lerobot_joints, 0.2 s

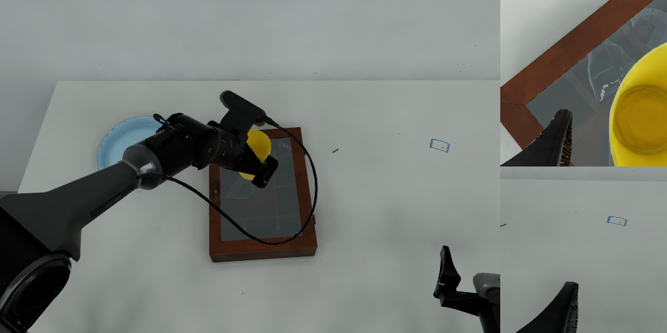R joints -2 1 -1 -9 25 3, 171 -321 155, 93 -12 -34, -10 -99 8, 100. L joints -34 106 -72 -4 31 4, 373 40 108, 40 -28 -87, -58 -81 0, 100. Camera -3 -5 740, 49 5 -87, 3 -100 -4
{"right_j1.pos": -1.8, "right_j2.pos": 1.3, "right_j3.pos": -0.9, "right_j4.pos": -8.9, "right_j5.pos": 25.2, "right_j6.pos": 2.9, "right_grip.pos": 100, "left_j1.pos": -34.2, "left_j2.pos": 105.7, "left_j3.pos": -72.4, "left_j4.pos": -4.5, "left_j5.pos": 31.1, "left_j6.pos": 4.0, "left_grip.pos": 100}

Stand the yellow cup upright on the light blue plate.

{"right_j1.pos": -1.8, "right_j2.pos": 1.3, "right_j3.pos": -0.9, "right_j4.pos": -8.9, "right_j5.pos": 25.2, "right_j6.pos": 2.9, "right_grip.pos": 100, "left_j1.pos": -34.1, "left_j2.pos": 106.0, "left_j3.pos": -72.6, "left_j4.pos": -5.6, "left_j5.pos": 30.0, "left_j6.pos": 4.7, "left_grip.pos": 95}
